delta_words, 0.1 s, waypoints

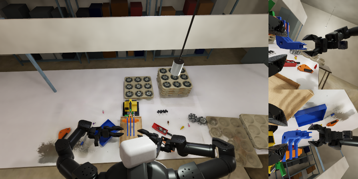R 34 1044 408, -87 22 45, -2 -91 42, 44. L -97 1053 426, 100 -1 2, 1 92 -40, 43. Camera 1258, 0 77 64, 100 0 0

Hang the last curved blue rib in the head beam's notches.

R right 0 tipaway 0 open 1 L down 1 near 1 tipaway 0 open 1
